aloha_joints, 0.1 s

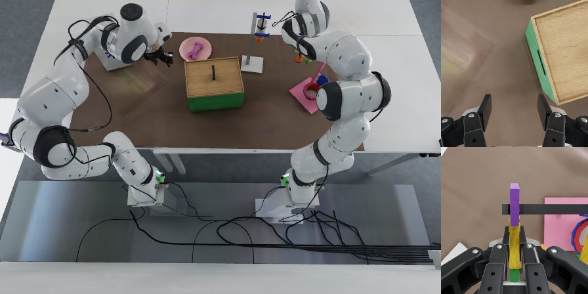R joints 3 4 3 -106 -21 119 71, 631 -406 245, 20 -29 -93, -81 -58 1, 13. L joints -57 -38 27 -133 22 112 -25, 426 280 315, 23 -5 -97, -18 -98 0, 58. Camera -310 20 1193, 36 -1 -93, 1 -100 1
[-1.000, -0.659, 0.466, -2.316, 0.385, 1.948, -0.444, 0.66, 0.051, 0.065, 0.049, -1.855, -0.375, 2.084, 1.238, 0.14]

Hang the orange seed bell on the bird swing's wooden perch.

[-1.000, -0.659, 0.466, -2.316, 0.385, 1.948, -0.444, 0.65, 0.085, 0.000, 0.065, -1.999, -0.638, 2.170, 1.464, 0.00]
